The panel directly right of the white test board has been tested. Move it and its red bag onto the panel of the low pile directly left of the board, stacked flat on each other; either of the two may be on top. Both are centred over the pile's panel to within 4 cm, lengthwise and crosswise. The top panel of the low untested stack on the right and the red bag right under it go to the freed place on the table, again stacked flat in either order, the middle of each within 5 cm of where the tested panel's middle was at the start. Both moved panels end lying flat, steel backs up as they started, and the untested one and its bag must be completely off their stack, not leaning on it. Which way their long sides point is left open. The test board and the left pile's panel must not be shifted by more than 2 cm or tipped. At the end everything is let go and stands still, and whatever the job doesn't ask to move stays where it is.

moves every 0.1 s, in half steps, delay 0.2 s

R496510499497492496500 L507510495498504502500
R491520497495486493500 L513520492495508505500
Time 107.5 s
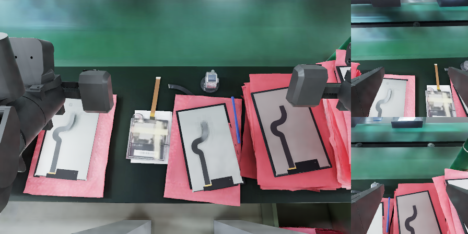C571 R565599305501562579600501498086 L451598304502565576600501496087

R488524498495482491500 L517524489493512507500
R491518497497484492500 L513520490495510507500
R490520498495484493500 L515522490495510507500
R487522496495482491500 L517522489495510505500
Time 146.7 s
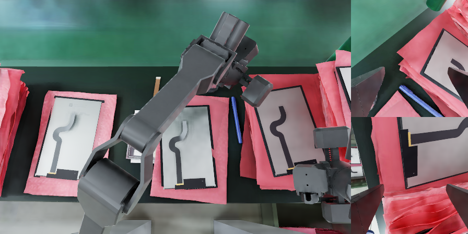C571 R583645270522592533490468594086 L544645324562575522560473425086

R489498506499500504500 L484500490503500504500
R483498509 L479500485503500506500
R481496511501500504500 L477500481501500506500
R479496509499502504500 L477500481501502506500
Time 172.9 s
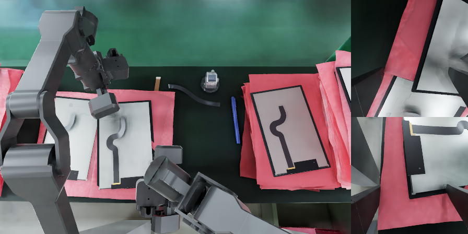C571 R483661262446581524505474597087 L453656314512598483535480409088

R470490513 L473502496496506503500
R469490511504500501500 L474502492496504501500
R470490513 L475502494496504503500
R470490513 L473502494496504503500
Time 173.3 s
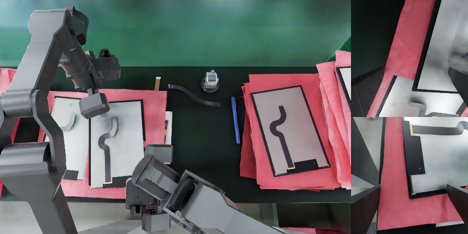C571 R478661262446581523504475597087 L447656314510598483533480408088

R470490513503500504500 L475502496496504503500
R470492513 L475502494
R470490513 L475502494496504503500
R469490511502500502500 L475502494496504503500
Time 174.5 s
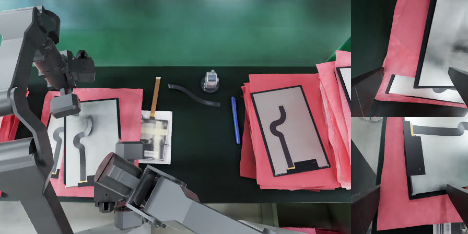C571 R462661264447582522500474597087 L430657314502598482528482406088

R470492515 L473504494496504503500
R470492513 L475504494496504503500
R470490515 L475504494496504503500
R480492513 L487504494
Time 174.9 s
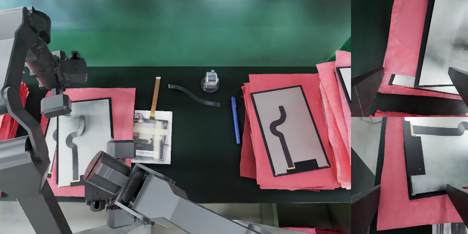C571 R457661264446582521499475597087 L424657314499598481526482405088

R480492513503500504500 L485504494496502501500
R476494512 L479508493496502501500
R470494515 L473508494496504503500
R468492513 L475506494496504503500
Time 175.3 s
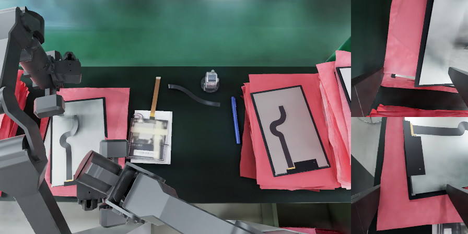C571 R453662265446582520498475597087 L420658314497598481525482405088

R478492515504502501500 L483504495
R480496513 L483508495496502501500
R476500514 L481514495496504501500
R478502514502500502500 L483516493
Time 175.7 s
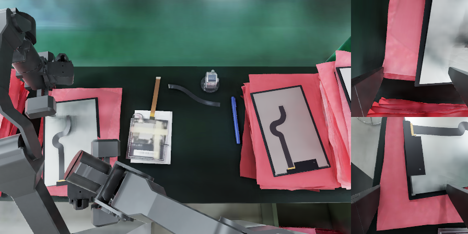C571 R449662265446582520497475597087 L415659314495598481524483404088

R484502513 L489514494496502501500
R488502514 L495516495
R492504513 L499514494
R494502513 L501512492
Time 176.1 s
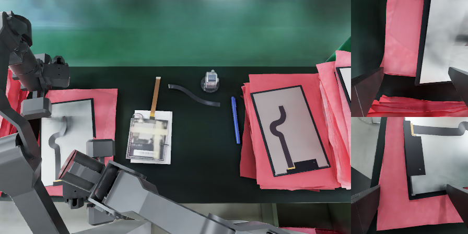C571 R446664265447582519496475597087 L411661314493598480522482404088

R497500505 L498510502500500500500
R499500496 L494508513
R500498490 L492500513502500500500
R508498485 L492496515
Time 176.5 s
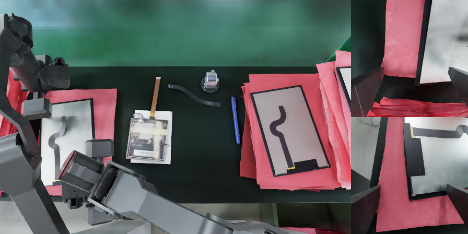C571 R445664266445581520497474596087 L410663314493598480522482404088

R512492488 L499486506506500499500
R515486494502500500500 L508478497506500499500
R514480500 L512474486504500497500
R514480500504500501500 L511474490506500497500
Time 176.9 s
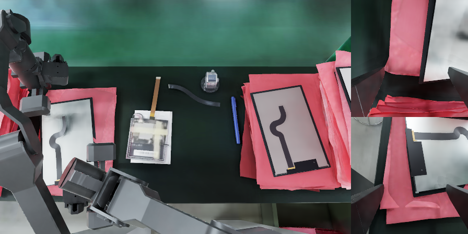C571 R446663264446581523499472596086 L410661316494598481522483404087

R514480500 L511474490506498497500
R516482500504500499500 L513476490506498497500
R508486501 L509484493
R506488499 L509484493504500497500
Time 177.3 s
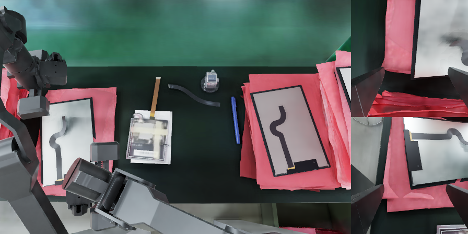C571 R449659264445580524499470595086 L412656314496599485522486403087

R506484499502498502500 L510480488504500497500
R508478501 L512476486506500497500
R510482500504500499500 L514476488
R506488501 L509486491
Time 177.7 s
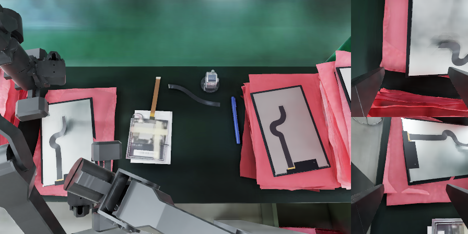C571 R451657264445580526499469595086 L414652312497599488522489403087

R506488501 L509484491504500499500
R506486501502500500500 L512480488506500497500
R508482501 L512476486506498497500
R508482501504500501500 L512476486
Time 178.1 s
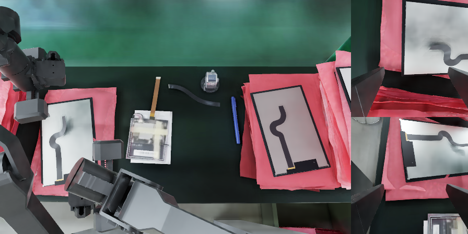C571 R452654264446580527499467595086 L416649311497599490521491403087

R506488499 L507484491502500500500
R506488501 L509484491504500499500
R508486501 L512480488506500497500
R508482501502498500500 L514476488506500497500
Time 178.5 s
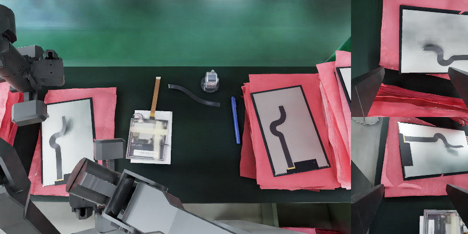C571 R454651264445579528499466594086 L418643308499600494522494403087

R506480501 L512476488506500497500
R504488501 L509484491
R504486501502500502500 L506486489
R506484501 L510482488504498497500
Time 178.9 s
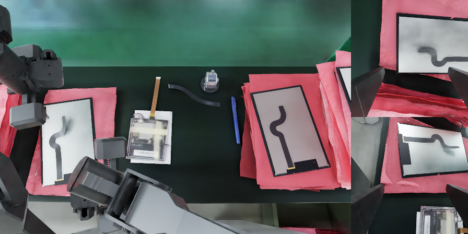C571 R456648264445579529498464593086 L421639306500600498522498402087

R508480501504500499500 L514476486
R508482501 L514476486506500497500
R506488499 L509484491
R502494500 L503496495
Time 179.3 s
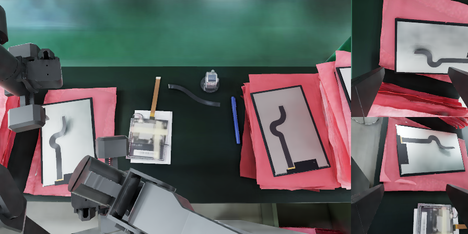C571 R457645265445578530498463593086 L423635304501600500522500403087

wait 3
R505498507502502500500
R524496525506504497500
R552496549509504493500
R579494569510506488500
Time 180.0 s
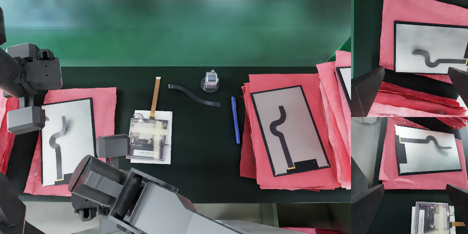C571 R459643266446578531499462593086 L424633303502600502522501403087

R607494581513508482500
R633494587515510478500
R657496585514512474500
R677496576512514472500
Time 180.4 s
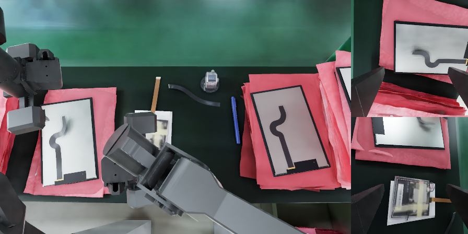C571 R476642280454580540499455589086 L424633303502600502522501403087

R691496560509514468500
R700500540507512467500
R701504518505512465500
R699508494501512464500
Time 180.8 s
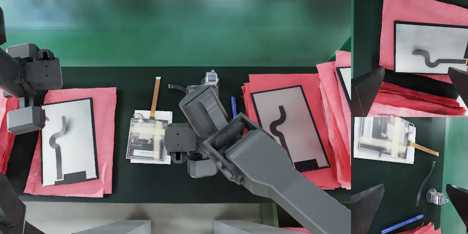C571 R512640294475583550497448585086 L424633303502600502522501403087

R690512471495510464500
R675514453491510467500
R656516438490510471500
R633516429488510474500
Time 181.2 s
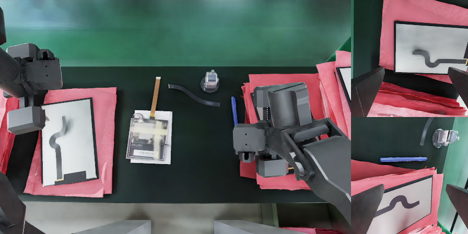C571 R552641292499586550491450586086 L424634303502600502522501403087

R612518424485508478500
R592518425485506482500
R572518430485506484500
R552514442488504488500
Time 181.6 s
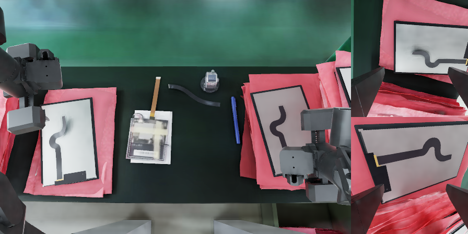C571 R578643278517589542489459591086 L424634303502600502522501403087

R534510458491502493500
R521506477
R507502491
hold
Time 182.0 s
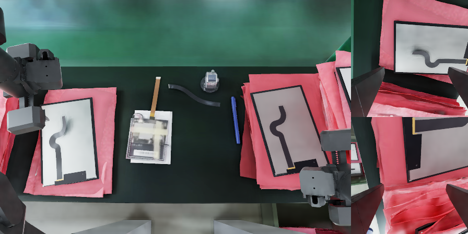C571 R588646268524590535489467594086 L424634303502600502522501403087

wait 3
L505500503
L512502514502496500500
L525506529506494497500
L539508541509490495500
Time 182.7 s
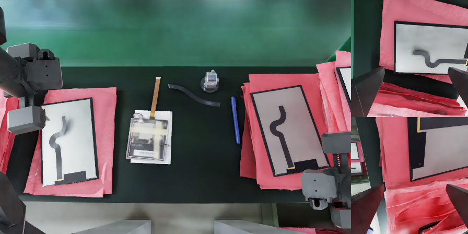C571 R588646267524591535488467594086 L424634304502600502522501403087

L555510552513488494500
L568514562515486492500
L583514568514486488500
L598516572516484483500
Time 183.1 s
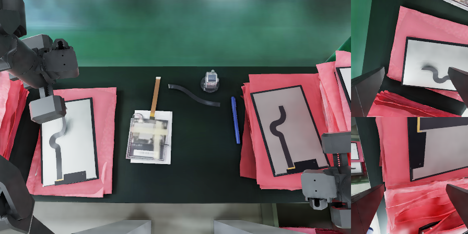C571 R588646267524591535488467594086 L433636313504600509530507405087

L610514570515482479500
L626516568514482476500
L639514562512482474500
L648512554510482470500
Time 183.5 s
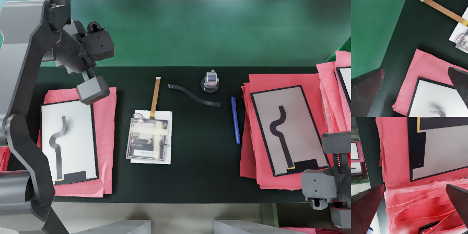C571 R588646267524591535488467594086 L453639327514597520542513410087

L657508545507484469500
L663508534505486467500
L665508521503488465500
L665506507499490464500
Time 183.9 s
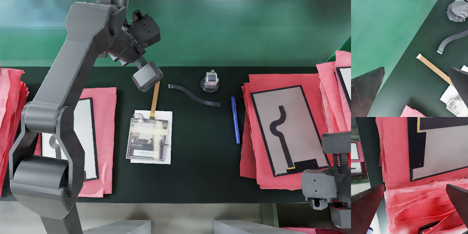C571 R588646267524591535488467594086 L483642337529591528555509417087

L661506494493492465500
L653504483491492467500
L644502476489494469500
L629502470488496472500
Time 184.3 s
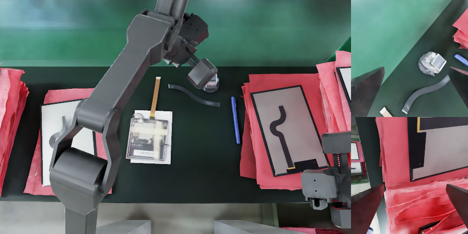C571 R588646267524591535488467594086 L515644338547583530562493421087

L613500469488498476500
L594500469489500479500
L577500472491500483500
L555500477492500487500
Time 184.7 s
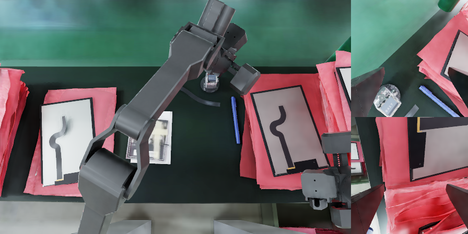C571 R588646267524591535488467594086 L540645332560576525561476425087

L530500487495500493500
L511500494
hold
hold
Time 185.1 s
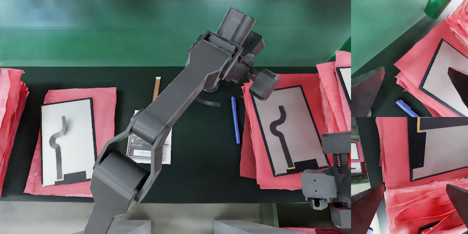C571 R588646267524591535488467594086 L550646328566572522559468426087

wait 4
R499508496500502498500 L510508502
R499516494502504500500 L517516507
R499520494 L524520509
R501518494502504500500 L522522509498500498500
R499518494 L524518509
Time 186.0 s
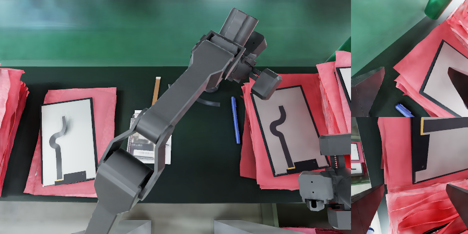C571 R588648266525590535489467594086 L552647329566572522559469426087

R499520494502504500500 L522518509
R499514496 L517514505
R502518500 L513514506
R501524504 L509522507
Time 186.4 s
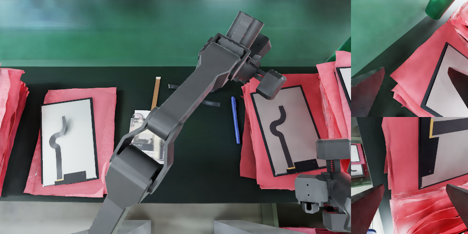C571 R587652265525590535491466594086 L557651331567572521559468426087

R500524502 L507522505
R501512506 L508514497
R502504510 L508506489
R500500516 L509504482
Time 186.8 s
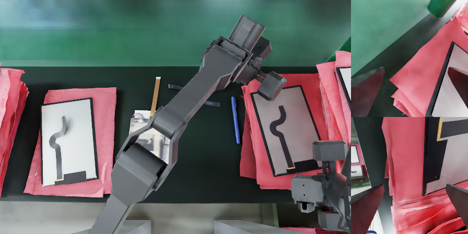C571 R588656265525590536492465593086 L558655332566572521559467426087

R501498518 L511500476
R502498516 L509502476
R502500512 L511500478
R499498508 L508498487
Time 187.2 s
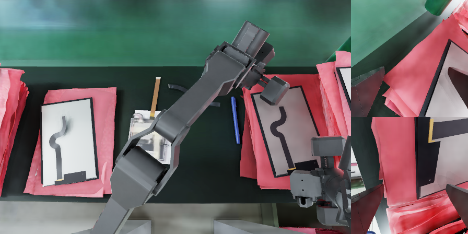C571 R588656268525590535492466594086 L560655329566572522559468426087

R499496508 L505500491
R497488505 L503490491
R492482501 L498476490
R492482503 L498478490
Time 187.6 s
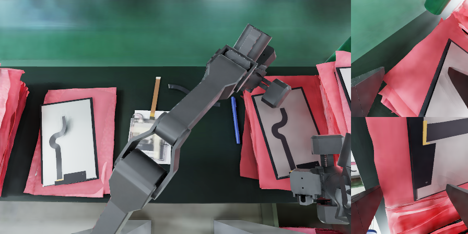C571 R588656268526590534492467594086 L560655328565572523560469427087

R490482500 L496480486
R487482494 L491480483
R483480493 L489478479
R482480491 L487480480
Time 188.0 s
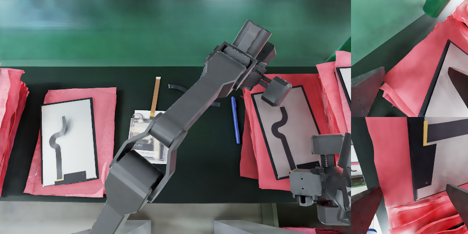C571 R586653268526590534492467594086 L558651327565572523561469427087

R482480491 L489480479
R482480491 L489478481
R490486498 L496486486
R496492503 L502492490
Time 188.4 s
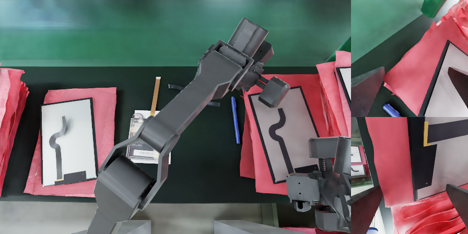C571 R583650265527590534492467594086 L555647324565572524561469427087

R499496504 L505500493
R499496504 L505502493
R499496504 L505500493
R499498504 L505500493
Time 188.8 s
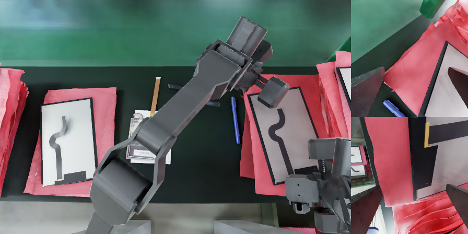C571 R582649265527590534492467594086 L554645324565572523561469427087

R501498504 L503500495
L503502495
L503500495
L503498495
L503502495
L503498495
L503500495
L503500495
L503502495
L503500495
L503498495
L503500495
R488498498 L495502491496504503500
R475498496498502500500 L485502484493508507500
R481500497 L490500487495506505500
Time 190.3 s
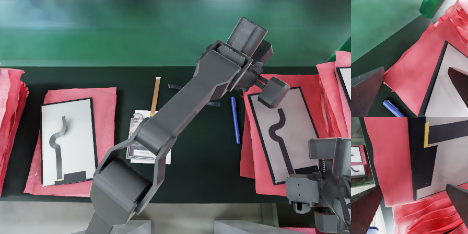C571 R582649265527590534492467594086 L554645324565572523561469427087

R481500497 L490500489497506505500
R477498495500502498500 L486502488495506507500
R471498492 L480500487493506509500
R471498494498502500500 L480498487493506509500
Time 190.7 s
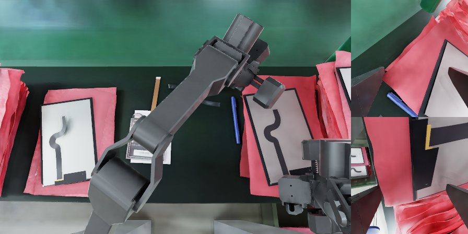C571 R578649264527590533492468594087 L551645323563575520560469426088

R481500497 L488500490495506505500
R482498499 L488502490495506505500
R475498498500502500500 L484504486493508507500
R471498496 L480502487493508509500
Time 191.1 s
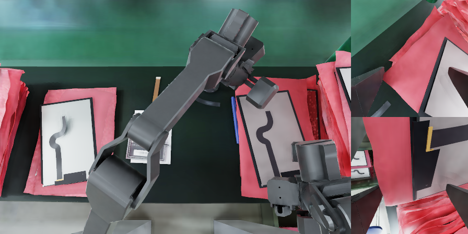C571 R573649262528591531493469595087 L546645321559579515559470425088

R471498496500504500500 L478502487493508509500
R473496496 L481504485493508509500
R473496496500504498500 L480500487493508509500
R482498499 L488502490495506505500
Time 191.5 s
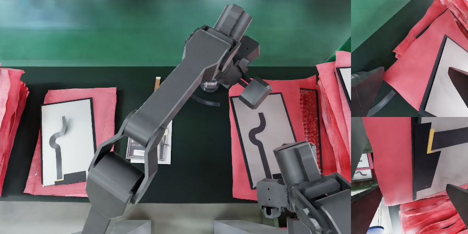C571 R567649261528591530495470595087 L542645320555583510557471423088

R482498499 L486502490495506505500
R476496500 L482506489495508507500
R469498499 L476502491495508507500
R472498500502504500500 L476502489495510507500
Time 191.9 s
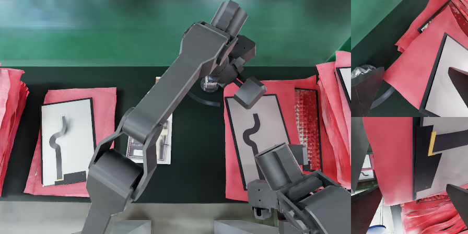C571 R563649260530591529495471596087 L538645319552585505556471422088

R472498500 L478504489493510507500
R472496500 L478504487493510507500
R478496501 L484502490495506505500
R478498501 L484504490497506505500
